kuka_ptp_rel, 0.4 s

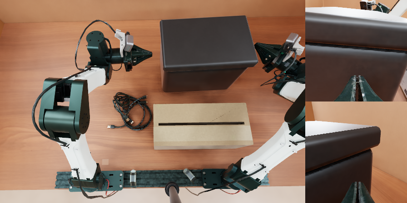R joints -33 128 68 81 -83 24, 460 -357 205, 64 76 5, 77 -64 -3, 0. L joints -6 122 70 47 83 1, 438 42 199, 4 -100 -1, -100 -4 8, 0. Camera 57 25 785, 32 1 -95, -2 -100 -2

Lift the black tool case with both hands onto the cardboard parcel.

R: PTP_REL {A1 0.23, A2 1.15, A3 0.66, A4 1.84, A5 -0.04, A6 1.52}
L: PTP_REL {A1 -0.15, A2 0.67, A3 0.69, A4 1.47, A5 0.28, A6 -1.41}
